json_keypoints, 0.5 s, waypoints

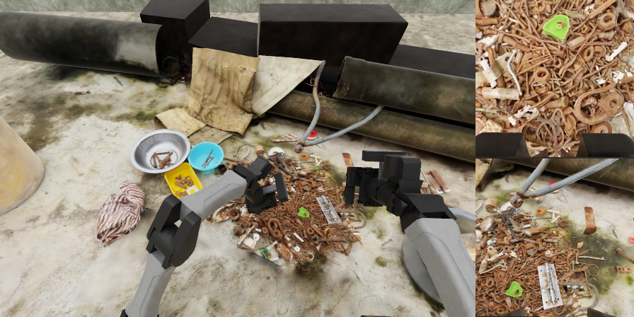R 338 -304 231, 74 1 -67, 1 -100 0, 74. L 372 -16 55, 6 -44 -89, -100 -8 -3, 15. Camera -51 34 848, 64 3 -76, 3 -100 -1
{"right": {"points": [249.0, -304.6, 312.1, 337.0, -256.6, 231.1, 338.1, -350.6, 231.2]}, "left": {"points": [364.1, 36.9, 162.6, 354.2, -17.8, 54.8, 389.1, -14.9, 55.8]}}

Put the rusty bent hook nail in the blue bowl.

{"right": {"points": [249.1, -304.6, 312.1, 337.0, -256.6, 231.0, 338.1, -350.6, 231.0]}, "left": {"points": [363.7, 37.0, 138.0, 349.3, -12.9, 28.4, 384.3, -10.2, 28.1]}}
